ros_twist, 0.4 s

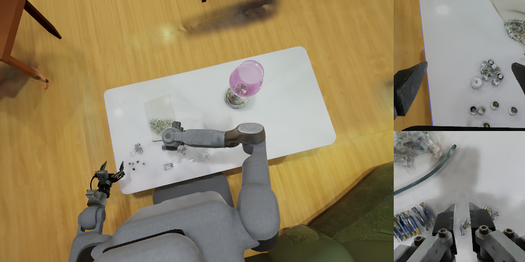R 329 -11 42, 1 0 -100, -33 -94 -1, 16. L 294 335 183, 78 -20 -59, -24 -97 2, 88. Camera 193 -97 1232, 15 -3 -99, -23 -97 0

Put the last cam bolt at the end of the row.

right_twist: {linear: {x: 0.034, y: -0.131, z: 0.009}, angular: {x: 0.00, y: 0.02, z: -0.72}}
right_gripper: {position: 0.018}
left_twist: {linear: {x: 0.000, y: 0.000, z: 0.000}, angular: {x: 0.00, y: 0.00, z: 0.00}}
left_gripper: {position: 0.088}
